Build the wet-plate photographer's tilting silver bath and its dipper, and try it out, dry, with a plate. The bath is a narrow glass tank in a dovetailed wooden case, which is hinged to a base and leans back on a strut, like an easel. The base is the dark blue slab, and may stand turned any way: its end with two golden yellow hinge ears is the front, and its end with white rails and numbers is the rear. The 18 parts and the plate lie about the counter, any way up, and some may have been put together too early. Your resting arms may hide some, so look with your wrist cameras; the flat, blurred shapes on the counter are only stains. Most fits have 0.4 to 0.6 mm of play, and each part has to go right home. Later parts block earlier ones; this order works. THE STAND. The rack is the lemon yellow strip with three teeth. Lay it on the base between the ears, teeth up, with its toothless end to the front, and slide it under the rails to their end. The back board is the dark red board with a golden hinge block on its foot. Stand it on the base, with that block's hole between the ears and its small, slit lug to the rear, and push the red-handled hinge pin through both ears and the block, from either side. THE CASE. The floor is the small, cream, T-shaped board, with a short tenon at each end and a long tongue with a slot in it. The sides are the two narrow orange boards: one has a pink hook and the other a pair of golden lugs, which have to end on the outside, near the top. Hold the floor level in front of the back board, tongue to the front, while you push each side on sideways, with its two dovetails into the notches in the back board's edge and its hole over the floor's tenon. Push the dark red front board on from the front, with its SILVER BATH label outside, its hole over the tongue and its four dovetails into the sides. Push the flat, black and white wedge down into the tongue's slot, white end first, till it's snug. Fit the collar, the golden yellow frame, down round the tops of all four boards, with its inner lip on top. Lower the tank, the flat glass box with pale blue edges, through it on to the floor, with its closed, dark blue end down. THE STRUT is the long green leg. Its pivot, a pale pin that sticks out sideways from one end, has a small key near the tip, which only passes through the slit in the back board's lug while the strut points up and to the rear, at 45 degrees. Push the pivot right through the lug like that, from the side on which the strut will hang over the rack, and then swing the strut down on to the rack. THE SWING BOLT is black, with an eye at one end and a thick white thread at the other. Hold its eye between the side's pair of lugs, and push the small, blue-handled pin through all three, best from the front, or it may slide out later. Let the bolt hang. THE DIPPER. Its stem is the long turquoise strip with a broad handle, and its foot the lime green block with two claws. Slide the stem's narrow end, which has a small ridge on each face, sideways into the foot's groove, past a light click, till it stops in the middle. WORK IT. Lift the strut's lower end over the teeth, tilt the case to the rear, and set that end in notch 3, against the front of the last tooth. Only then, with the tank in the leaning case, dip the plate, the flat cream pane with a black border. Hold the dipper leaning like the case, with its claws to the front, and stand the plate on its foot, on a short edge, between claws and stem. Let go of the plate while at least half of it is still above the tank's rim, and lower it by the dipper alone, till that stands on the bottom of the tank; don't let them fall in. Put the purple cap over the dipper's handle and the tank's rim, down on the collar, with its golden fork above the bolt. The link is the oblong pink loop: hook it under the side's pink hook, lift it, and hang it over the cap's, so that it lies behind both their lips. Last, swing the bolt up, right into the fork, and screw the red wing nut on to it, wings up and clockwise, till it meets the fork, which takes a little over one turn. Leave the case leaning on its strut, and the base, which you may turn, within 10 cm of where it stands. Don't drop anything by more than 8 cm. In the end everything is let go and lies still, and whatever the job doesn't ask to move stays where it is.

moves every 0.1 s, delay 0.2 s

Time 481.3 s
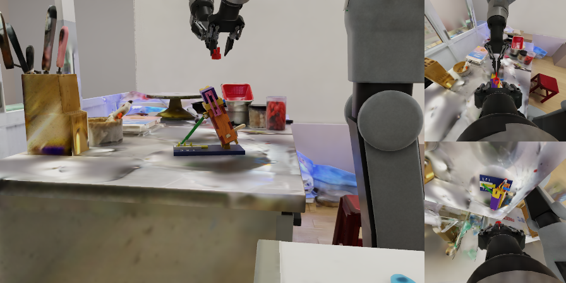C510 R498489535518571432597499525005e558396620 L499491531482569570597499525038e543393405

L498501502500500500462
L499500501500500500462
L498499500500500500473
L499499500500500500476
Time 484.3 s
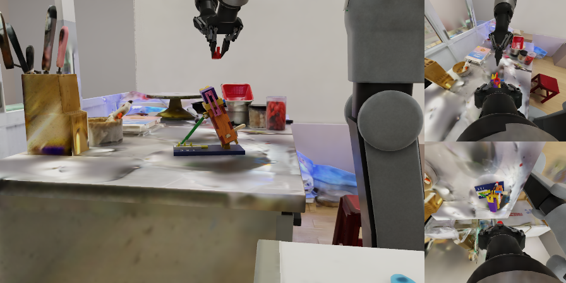C510 R496485544504572431597481486000e569391626 L498492532482570570596498527024e540393408

R508509505500517491500 L487505516501486489490
R508509505500517492500 L483505519501485489490
R509511506499516492500 L480507521501485490490
R510509505499516491500 L480508523502485490490
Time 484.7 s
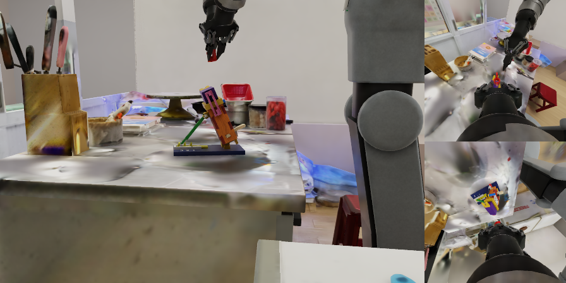C510 R498489546495572431588470463000e574390629 L493495538479572566586482547024e535393415

R509511506499517491500 L481510523502485490490
R509511505498516492500 L483512522502485491490
R510512506498516492500 L488515519503485491490e482515518
R509512506498516492500 L494518516503485490490e483519514
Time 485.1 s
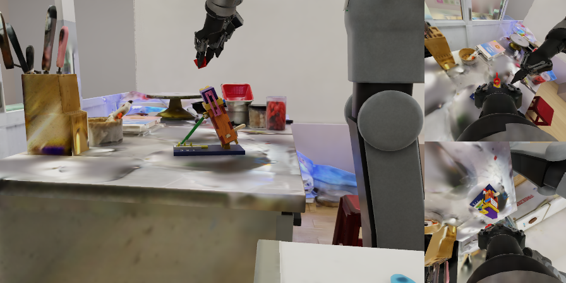C510 R500492548488571431574460446000e579391633 L487499546475573563572471563024e528395423

R510511505497516492500 L498511509501491494490
R510512506496516492500 L499501505
R510513506496516492500 L498497502
R510513505496516491500 L499498501e499506495
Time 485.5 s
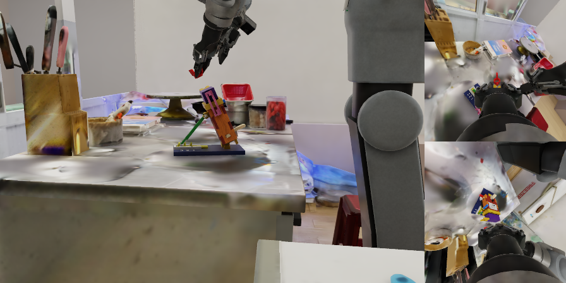C510 R502497551479570432553450432000e584394637 L485505550473575561560464571024e523399428

R509513504495516492500 L500498501e499507494
R508513505495516493500
R510514505495516492500
R510514505494516492500
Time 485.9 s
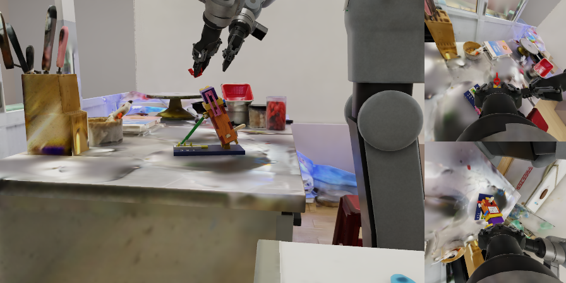C510 R505503553470569434529440425000e589397641 L485504551473575561560464571024e523400427

R509514505494516492500
R509515504493516492500
R509515503493515492500
R509516504493515492500 Le499508495
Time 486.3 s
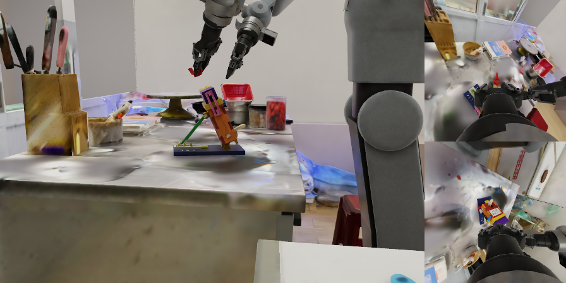C510 R507509556461566436501431428000e594403645 L485504551473574561560464571024e523401427

R507515503492515492500e512520511 Le499508495
R508515503492516492500e512521511
R506513502491516493500
R507513501491515493500
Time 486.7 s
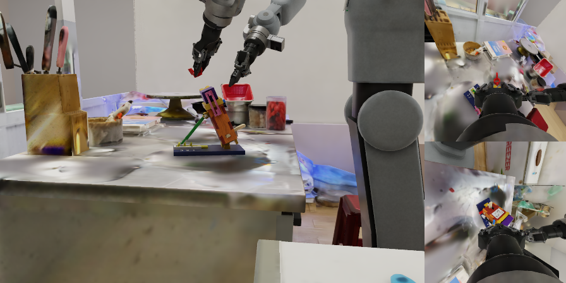C510 R509514558453564439478424439000e598409649 L485504551473575561560464571024e523402426

R506515502491515493500
R506514501490514493500
R505513500490514493500
R503513500490515493500 Le499506496
